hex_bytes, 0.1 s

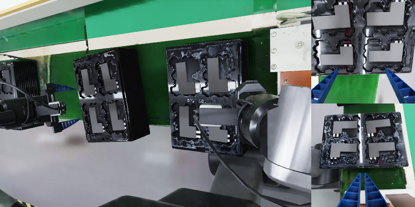R -149 607 -98, -50 87 -3, -6 0 100, 7. L -720 614 -145, 22 98 4, 19 0 -98, 101. Camera 781, -52 84 -15, 85 53 0

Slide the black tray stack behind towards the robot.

800800800800800800F197B87FD7FB8087E4804000
